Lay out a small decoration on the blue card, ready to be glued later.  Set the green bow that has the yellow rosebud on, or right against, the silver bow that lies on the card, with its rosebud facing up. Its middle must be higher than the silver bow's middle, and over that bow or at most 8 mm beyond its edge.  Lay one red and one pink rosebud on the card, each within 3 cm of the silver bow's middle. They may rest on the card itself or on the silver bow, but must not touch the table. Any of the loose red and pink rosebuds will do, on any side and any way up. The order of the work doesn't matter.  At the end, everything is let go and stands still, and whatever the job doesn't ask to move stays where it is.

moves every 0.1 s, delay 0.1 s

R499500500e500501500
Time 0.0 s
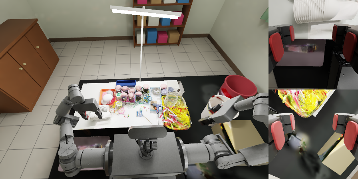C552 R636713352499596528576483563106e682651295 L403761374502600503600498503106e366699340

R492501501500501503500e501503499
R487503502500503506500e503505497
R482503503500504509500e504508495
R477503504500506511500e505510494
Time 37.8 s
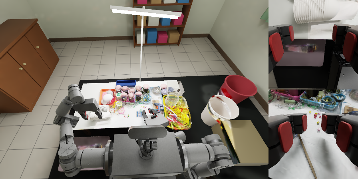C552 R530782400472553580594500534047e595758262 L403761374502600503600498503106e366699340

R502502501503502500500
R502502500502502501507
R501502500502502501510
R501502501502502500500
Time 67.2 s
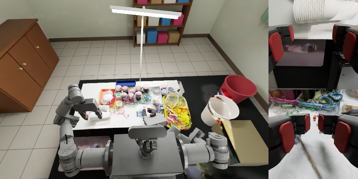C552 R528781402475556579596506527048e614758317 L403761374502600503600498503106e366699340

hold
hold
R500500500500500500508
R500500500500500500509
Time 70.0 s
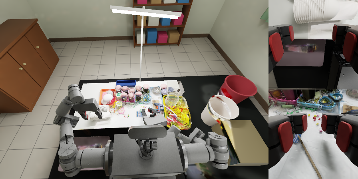C552 R528781402475555579596506527035e614758317 L403761374502600503600498503106e366699340

R500500500500500500506
R500500500500500500510
hold
hold
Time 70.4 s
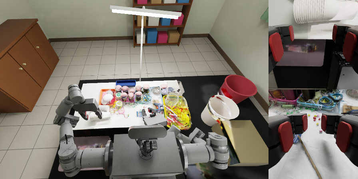C552 R528780402475555579596506527032e614758317 L403761374502600503600498503106e366699340

R500500500500500500509
R500500500500500500508
hold
hold
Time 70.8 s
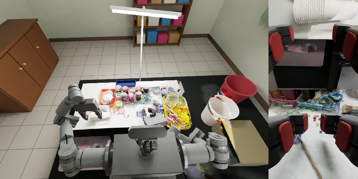C552 R528780402475555579596506527029e614758317 L403761374502600503600498503106e366699340

R500500500500500500508
hold
hold
hold
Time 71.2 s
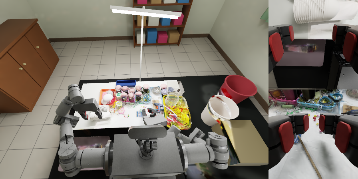C552 R528780402475555579596506527030e614758317 L403761374502600503600498503106e366699340

R500500500500500500513
hold
hold
R500500500500500500507
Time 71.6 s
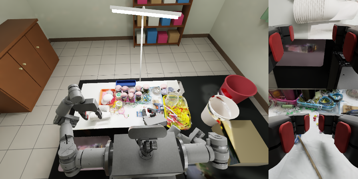C552 R528780402475555579596506527036e614758317 L403761374502600503600498503106e366699340

R500500500500500500509
hold
hold
R500500500500500500510
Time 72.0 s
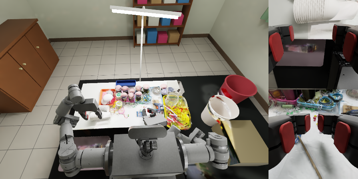C552 R528780402475555579596506527043e614758317 L403761374502600503600498503106e366699340

R502502502502500500506
R502502502
hold
R500500500501500500512
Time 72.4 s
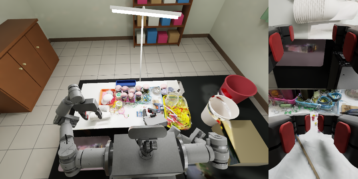C552 R530782402475554580596505526047e615758317 L403761374502600503600498503106e366699340

hold
hold
R500500500500500500506
R500500500500500500511
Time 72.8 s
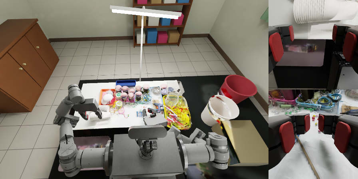C552 R529781402475554580596505527048e616758316 L403761374502600503600498503106e366699340

hold
hold
R501500500500500500510
R500500500500500500508
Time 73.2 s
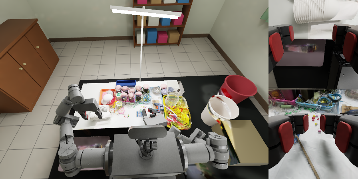C552 R529781402475554580596505527048e616758316 L403761374502600503600498503106e366699340

hold
hold
R500500500500500500508
hold
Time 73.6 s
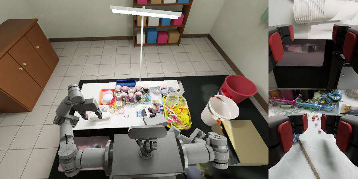C552 R529781402475554580596505527048e616758316 L403761374502600503600498503106e366699340

hold
hold
R501500500500500500512
hold
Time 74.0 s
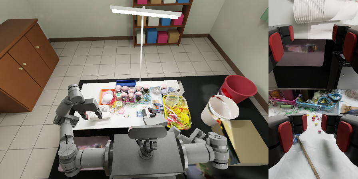C552 R529781402475554580596505527047e616758316 L403761374502600503600498503106e366699340

hold
R499500500500500500506
R500500500500500500511
hold
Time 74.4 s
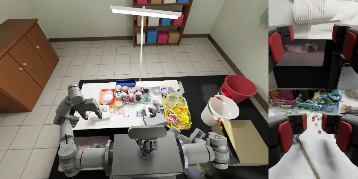C552 R529781402475554581596505527046e616758316 L403761374502600503600498503106e366699340

hold
R500500500500500500509
R500500500500500500507
hold
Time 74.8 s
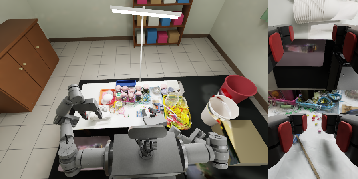C552 R529781402475554580596505527043e616758316 L403761374502600503600498503106e366699340

hold
R500500500500500500509
R500500500500500500506
hold
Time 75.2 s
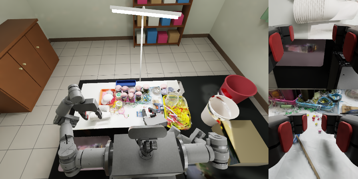C552 R529781402475554580596505527039e616758316 L403761374502600503600498503106e366699340

hold
R500500500500500500513
hold
hold
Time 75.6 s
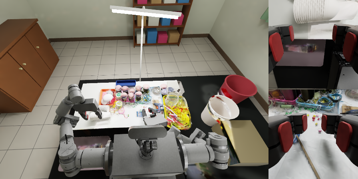C552 R529781402475554580596505527035e616758316 L403761374502600503600498503106e366699340

R500500500500500500506
R500500500500500500509
hold
hold
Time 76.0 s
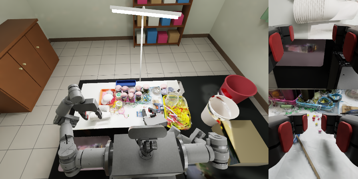C552 R529781402475554580596505527032e616758316 L403761374502600503600498503106e366699340

R500500500500500500508
R500500500500500500509
hold
hold
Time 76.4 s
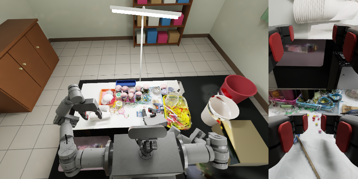C552 R529781402475554580596505527030e616758316 L403761374502600503600498503106e366699340

R500500501500500500509
R500500500500500500506
hold
hold
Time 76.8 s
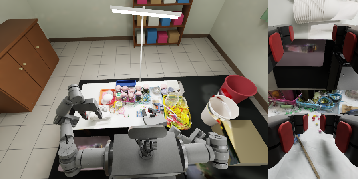C552 R529781402475554580596505527029e616758316 L403761374502600503600498503106e366699340

R500500500500500500510
hold
hold
R500500500500500500505
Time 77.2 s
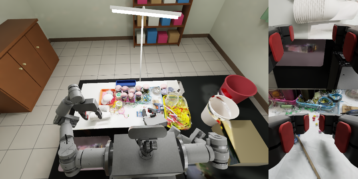C552 R529781402475554580596505527031e616758316 L403761374502600503600498503106e366699340

R500500500500500500512
hold
hold
R500500501500500500509
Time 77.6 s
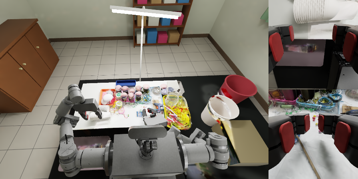C552 R529781402475554580596505527038e616758316 L403761374502600503600498503106e366699340

R500500500500500500509
hold
hold
R500500500500500500509
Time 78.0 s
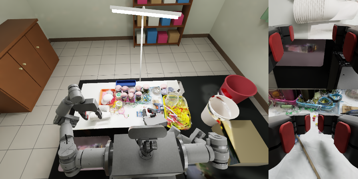C552 R529781402475554580596505527045e616758316 L403761374502600503600498503106e366699340

R500500500500500500505
hold
hold
R500500500500500500512
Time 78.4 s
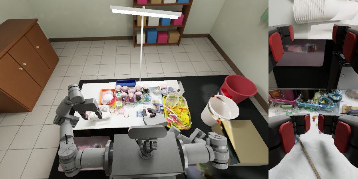C552 R529781402475554580596505527048e616758316 L403761374502600503600498503106e366699340

hold
hold
R500500500500500500507
R500500500500500500509
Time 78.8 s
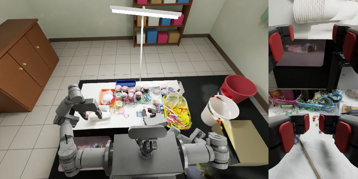C552 R529781402475554580596505527048e616758316 L403761374502600503600498503106e366699340

hold
hold
R500500500500500500509
R500500500500500500507
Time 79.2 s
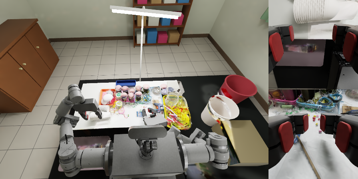C552 R529781402475554580596505527047e616758316 L403761374502600503600498503106e366699340

hold
hold
R500500500500500500508
hold
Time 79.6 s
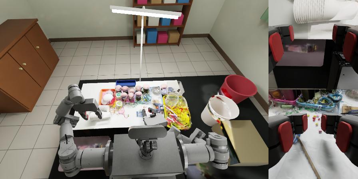C552 R529781402475554580596505527047e616758316 L403761374502600503600498503106e366699340

hold
R500501500500500500505
R500500500500500500513
hold
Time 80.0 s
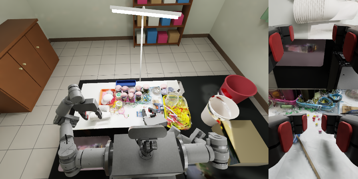C552 R529781402475554580596505527047e616758316 L403761374502600503600498503106e366699340

hold
R500500500500500500508
R500500500500500500509
hold
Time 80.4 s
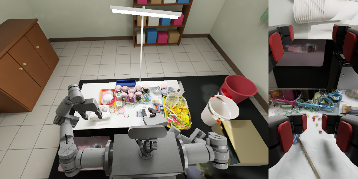C552 R529781402475554580596505527045e616758316 L403761374502600503600498503106e366699340

hold
R500500500500500500509
R500500500500500500506
hold
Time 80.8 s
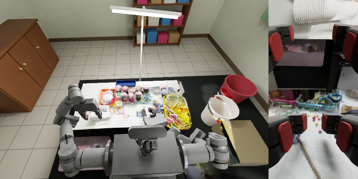C552 R529781402475554580596505527042e616758316 L403761374502600503600498503106e366699340

hold
R500500500500500500511
hold
hold
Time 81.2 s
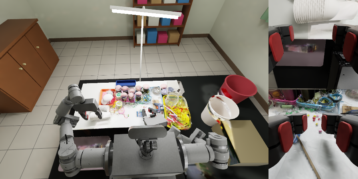C552 R529781402475554580596505527036e616758316 L403761374502600503600498503106e366699340

R500500500500500500505
R500500500500500500511
hold
hold
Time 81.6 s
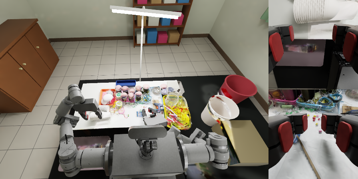C552 R529781402475554580596505527032e616758316 L403761374502600503600498503106e366699340

R500500500500500500508
R500500500500500500509
hold
hold
